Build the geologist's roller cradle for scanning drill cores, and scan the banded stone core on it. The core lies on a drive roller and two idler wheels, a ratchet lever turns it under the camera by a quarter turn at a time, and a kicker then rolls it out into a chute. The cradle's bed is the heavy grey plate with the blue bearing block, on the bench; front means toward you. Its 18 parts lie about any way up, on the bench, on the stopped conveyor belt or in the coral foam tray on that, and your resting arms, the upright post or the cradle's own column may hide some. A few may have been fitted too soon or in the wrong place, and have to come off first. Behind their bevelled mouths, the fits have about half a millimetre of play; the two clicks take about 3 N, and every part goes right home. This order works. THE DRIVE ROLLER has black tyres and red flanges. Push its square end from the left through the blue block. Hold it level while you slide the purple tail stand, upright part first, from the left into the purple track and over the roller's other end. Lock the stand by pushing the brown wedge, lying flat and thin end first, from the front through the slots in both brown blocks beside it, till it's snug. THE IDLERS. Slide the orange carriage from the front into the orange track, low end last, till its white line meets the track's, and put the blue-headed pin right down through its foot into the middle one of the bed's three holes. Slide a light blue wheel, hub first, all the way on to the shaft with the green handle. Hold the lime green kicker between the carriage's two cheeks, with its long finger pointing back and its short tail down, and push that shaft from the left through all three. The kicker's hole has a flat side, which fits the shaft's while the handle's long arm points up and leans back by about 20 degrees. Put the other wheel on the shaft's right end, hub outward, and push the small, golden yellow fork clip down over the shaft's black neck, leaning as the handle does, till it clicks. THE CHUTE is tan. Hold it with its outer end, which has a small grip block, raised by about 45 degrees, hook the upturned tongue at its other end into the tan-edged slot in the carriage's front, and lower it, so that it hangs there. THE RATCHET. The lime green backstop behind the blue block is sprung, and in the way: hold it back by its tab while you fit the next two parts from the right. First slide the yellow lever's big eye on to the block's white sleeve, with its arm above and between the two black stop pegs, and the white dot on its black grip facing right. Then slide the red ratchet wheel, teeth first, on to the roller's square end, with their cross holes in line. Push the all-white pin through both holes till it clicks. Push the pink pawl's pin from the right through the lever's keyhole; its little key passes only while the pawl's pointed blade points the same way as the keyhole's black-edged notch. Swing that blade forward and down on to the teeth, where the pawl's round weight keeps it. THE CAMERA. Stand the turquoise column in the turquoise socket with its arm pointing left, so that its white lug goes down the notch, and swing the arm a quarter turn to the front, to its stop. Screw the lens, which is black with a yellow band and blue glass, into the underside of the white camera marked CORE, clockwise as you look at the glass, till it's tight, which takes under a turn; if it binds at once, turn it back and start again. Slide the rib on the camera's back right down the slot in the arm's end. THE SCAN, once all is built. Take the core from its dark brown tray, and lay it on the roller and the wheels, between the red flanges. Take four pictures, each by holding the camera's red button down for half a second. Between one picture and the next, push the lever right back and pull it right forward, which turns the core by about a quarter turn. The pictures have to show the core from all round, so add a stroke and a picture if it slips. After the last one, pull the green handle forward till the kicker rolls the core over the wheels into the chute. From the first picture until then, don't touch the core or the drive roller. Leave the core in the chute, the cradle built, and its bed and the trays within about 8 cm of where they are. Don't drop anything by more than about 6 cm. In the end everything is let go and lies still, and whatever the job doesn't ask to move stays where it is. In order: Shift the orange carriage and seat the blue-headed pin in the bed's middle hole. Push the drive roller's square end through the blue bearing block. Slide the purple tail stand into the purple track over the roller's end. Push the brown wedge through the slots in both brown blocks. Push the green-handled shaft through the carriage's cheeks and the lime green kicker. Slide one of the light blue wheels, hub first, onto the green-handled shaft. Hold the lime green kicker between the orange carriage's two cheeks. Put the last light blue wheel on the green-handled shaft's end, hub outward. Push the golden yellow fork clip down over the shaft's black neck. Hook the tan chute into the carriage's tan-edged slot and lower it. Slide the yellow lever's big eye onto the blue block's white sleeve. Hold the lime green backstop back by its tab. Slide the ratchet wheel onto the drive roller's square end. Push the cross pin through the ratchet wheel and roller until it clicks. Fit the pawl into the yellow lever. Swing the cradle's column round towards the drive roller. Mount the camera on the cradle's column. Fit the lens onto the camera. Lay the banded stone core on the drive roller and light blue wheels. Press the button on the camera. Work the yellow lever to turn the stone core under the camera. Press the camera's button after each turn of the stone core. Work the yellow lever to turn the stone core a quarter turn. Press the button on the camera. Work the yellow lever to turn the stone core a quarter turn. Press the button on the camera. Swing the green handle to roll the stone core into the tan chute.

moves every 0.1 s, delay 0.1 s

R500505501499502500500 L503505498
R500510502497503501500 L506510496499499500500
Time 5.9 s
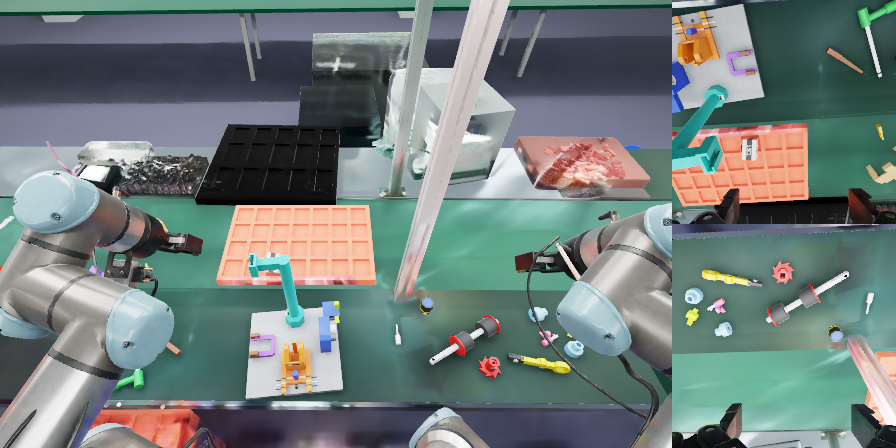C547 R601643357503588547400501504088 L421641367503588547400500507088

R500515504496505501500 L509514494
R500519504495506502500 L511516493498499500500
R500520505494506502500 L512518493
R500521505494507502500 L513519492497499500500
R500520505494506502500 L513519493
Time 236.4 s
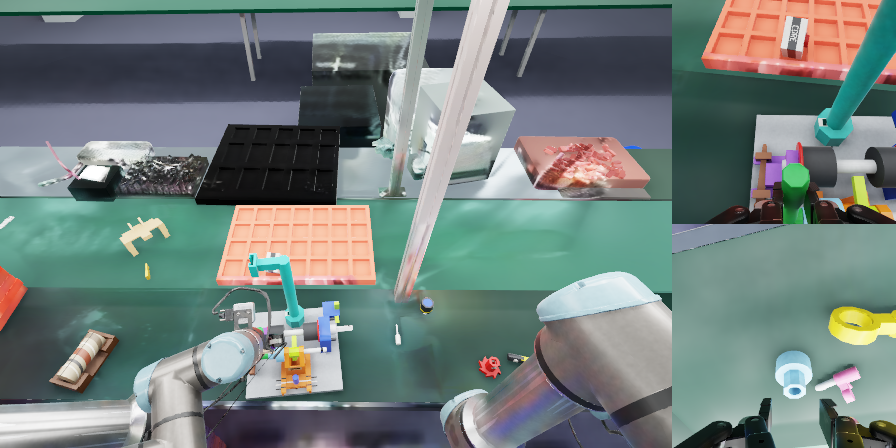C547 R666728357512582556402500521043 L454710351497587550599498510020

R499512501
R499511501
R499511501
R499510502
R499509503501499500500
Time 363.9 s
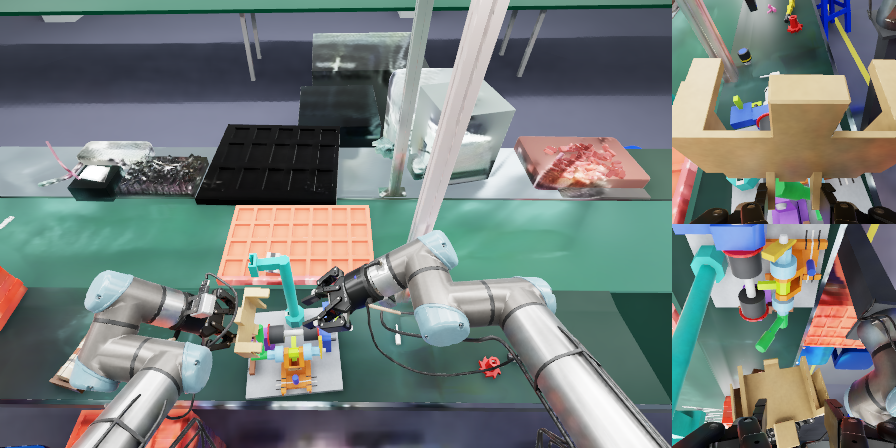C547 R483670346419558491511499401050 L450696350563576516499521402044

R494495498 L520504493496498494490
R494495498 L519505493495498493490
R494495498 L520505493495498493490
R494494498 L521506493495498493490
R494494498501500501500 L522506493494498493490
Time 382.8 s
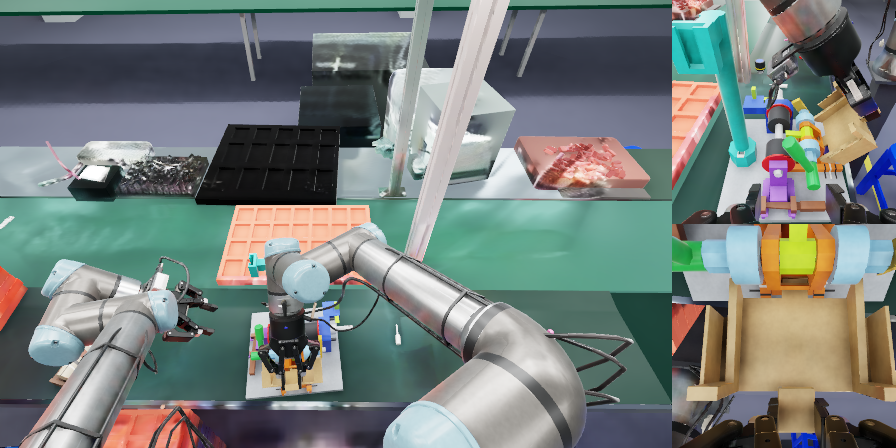C547 R476707322506578438600501510031 L430693354574567507510499400056

hold
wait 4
R500502498503500500490
R500504496506500501490
R500506495509500501490
R500507494511500501490
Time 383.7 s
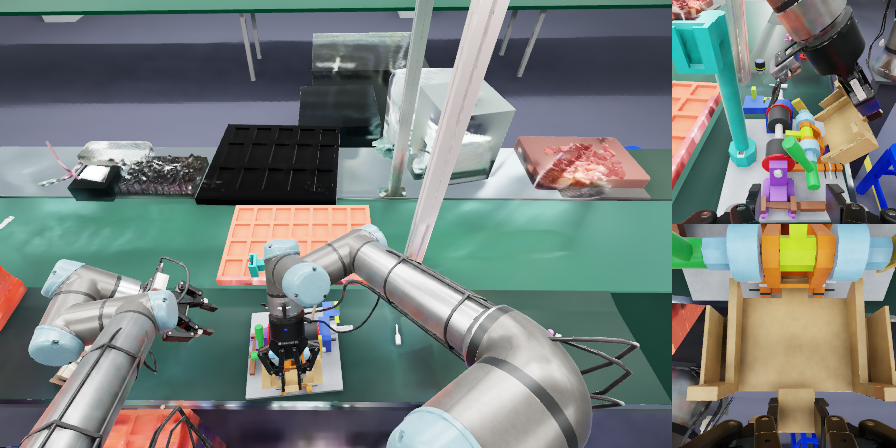C547 R477707321506580440599501510031 L430693354574567507510499400056

R500506495510500501490
R500506495510500500490
R500506495509500500490
R500506496508500500490
R500506496508500501490
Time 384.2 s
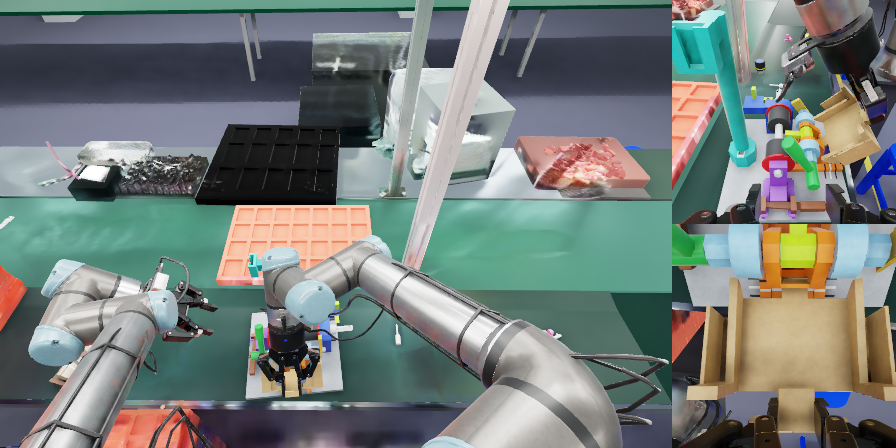C547 R477709319505586449599500510031 L430693354574567507510499400056

R500506497508500501490
R500506497507500501490
R500505497507500500490
R500505497506500500490
R500504498506500500490
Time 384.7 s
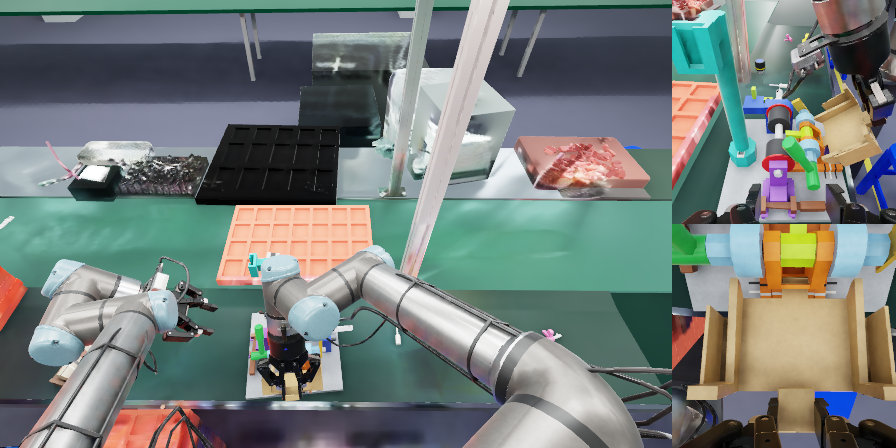C547 R477711318504589455599500510031 L430693354574567507510499400056

R500504498505500500490
R500504498505500501490
R500504498505500501490
R500503498504500501490
R500503498504500500490
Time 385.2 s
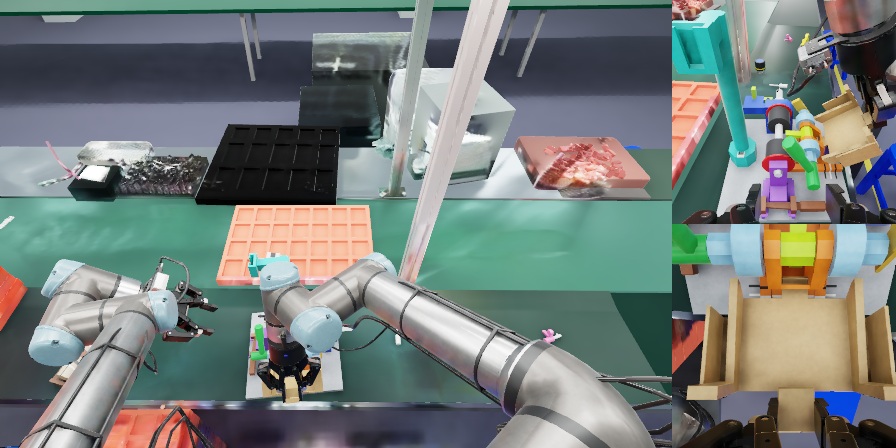C547 R477712317504592460599501510031 L430693354574567507510499400056

R500503498504500500490
R500503499504500500490
R500504498504500500490
R500504498504500500490
R500504498504500500490
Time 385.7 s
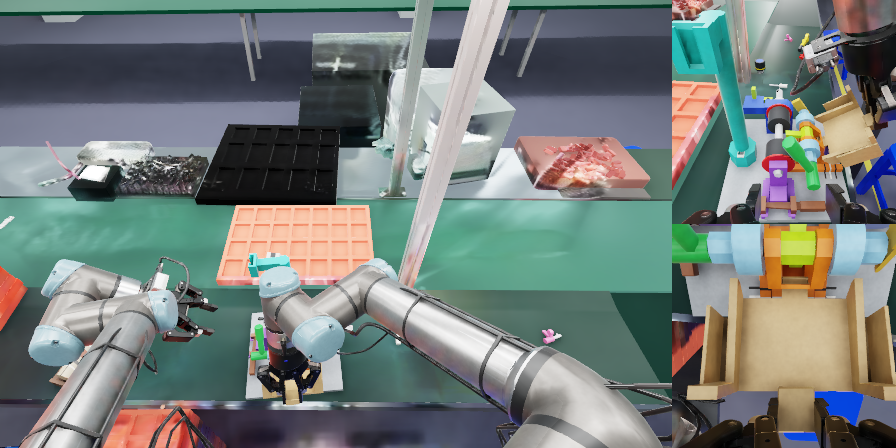C547 R477713316503593464599500510031 L430693354574567507510499400056

R500503499504500500490
hold
hold
hold
hold
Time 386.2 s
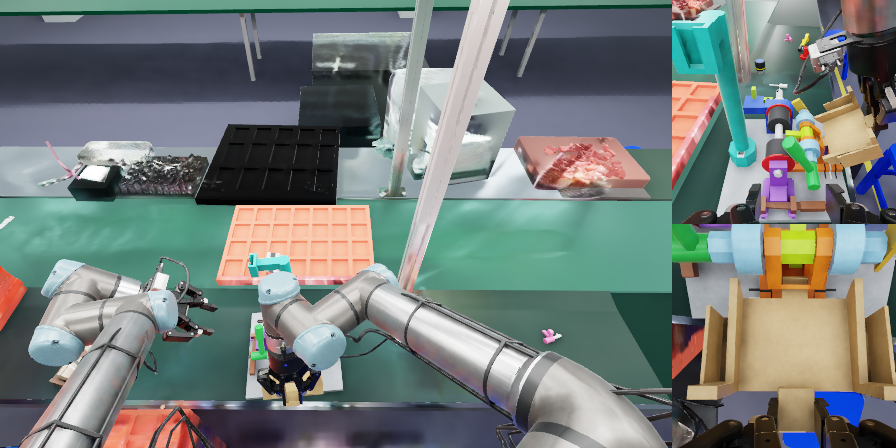C547 R477714316503594467599500510031 L430693354574567507510499400056

hold
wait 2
R500503498504500501490
R500507497508500501490
R500511495512500501490
R500514494515501501490
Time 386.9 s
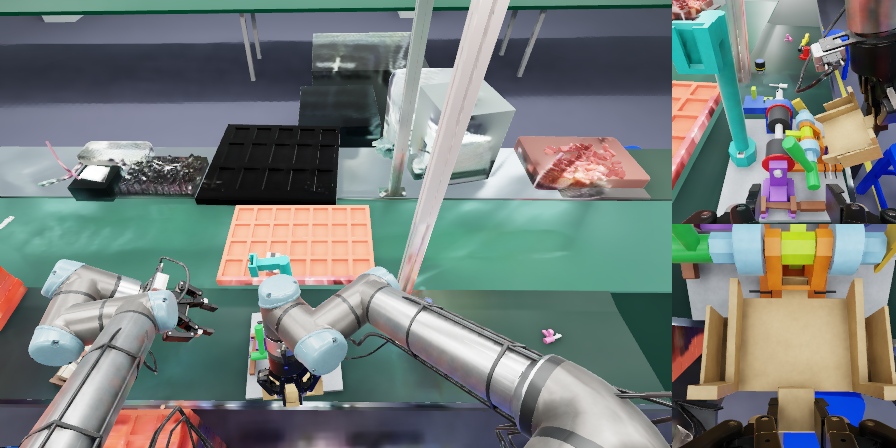C547 R477715316503596471599500510031 L430693354574567507510499400056

R500515494516501501490
R501516494517501501490
R501516495517500501490
R501516495517500501490
R500513497513500501490
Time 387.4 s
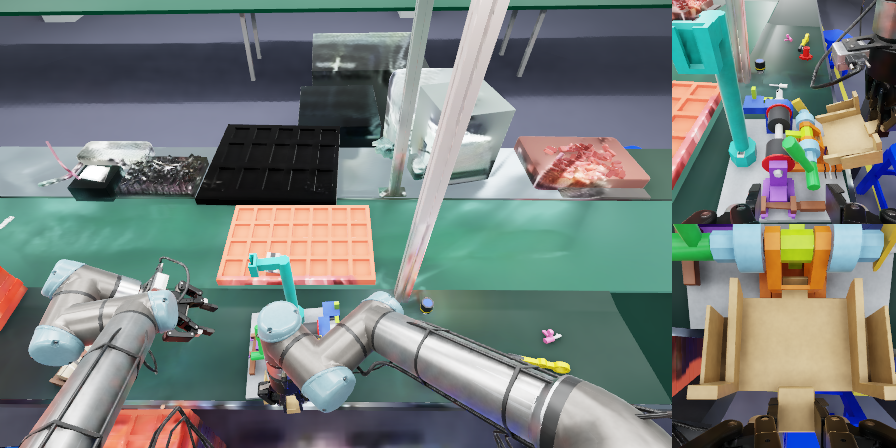C547 R477719314501599488600500510031 L430693354574567507510499400056

R500512497512500501490
R500511497512500501490
R500510497511500501490
R500510498511500501490
R500510498510500501490
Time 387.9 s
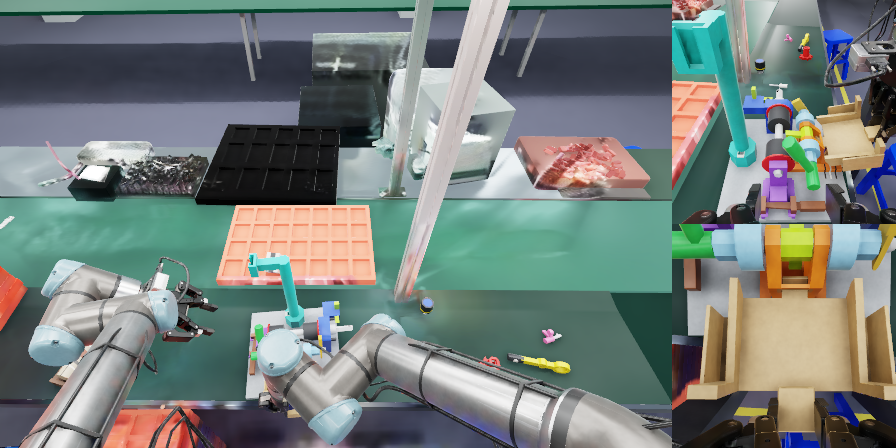C547 R477723313499600500599500510031 L430693354574567507510499400056

R500510498510500500490
R500508499508500500490
R500508499508500500490
R500508499507500500490
R500508499507500500490
